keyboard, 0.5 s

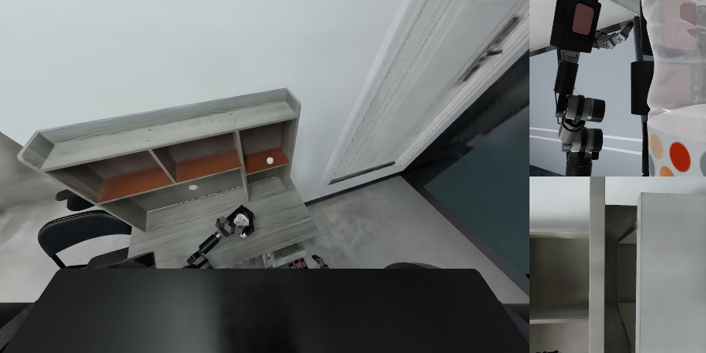R 232 994 211, 54 36 77, -81 49 34, 106, tips -32 87 166, 46 200 218, 39 227 195, 43 246 163. L -58 777 291, 58 -81 3, -76 -56 -33, 0, tips -19 -101 153, -24 -94 117, -32 -109 91, -30 -130 68. Base. Camera 1265, 0 79 61, 100 1 0

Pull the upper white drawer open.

R> d10 s28 x1 middle 1 0 0
